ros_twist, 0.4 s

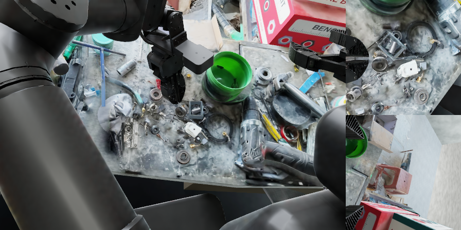R 371 -226 241, 81 11 -57, 15 -99 2, 105. L 374 27 17, -39 -21 -90, -48 88 0, 5. Camera 79 236 702, 33 -25 -91, -23 -96 18

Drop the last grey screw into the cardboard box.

right_twist: {linear: {x: 0.000, y: 0.000, z: 0.000}, angular: {x: 0.00, y: 0.00, z: 0.00}}
right_gripper: {position: 0.105}
left_twist: {linear: {x: 0.050, y: -0.002, z: 0.130}, angular: {x: 0.10, y: -0.10, z: 0.30}}
left_gripper: {position: 0.000}
